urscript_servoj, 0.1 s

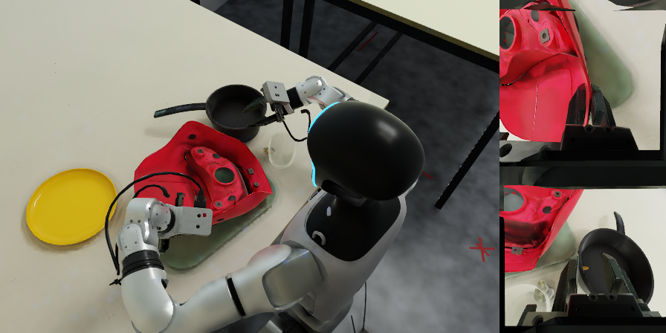R joints -31 -53 19 24 25 -2 57, 371 -149 107, 53 74 -42, 85 -43 32, 31. L joints -48 71 -48 -2 -5 -28 -72, 254 137 83, 3 -45 -89, -63 69 -37, 7. Camera -139 338 893, 42 -40 -81, -69 -73 0
servoj([-0.5414, -0.9236, 0.3342, 0.4201, 0.4297, -0.0319, 1.0023]) # right
rq_move(157) # right
servoj([-0.8333, 1.2437, -0.8375, -0.0383, -0.0913, -0.4802, -1.2620]) # left
rq_move(233) # left

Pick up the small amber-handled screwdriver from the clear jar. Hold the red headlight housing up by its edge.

servoj([-0.5414, -0.9246, 0.3342, 0.4201, 0.4297, -0.0318, 1.0022]) # right
rq_move(156) # right
rq_move(255) # left
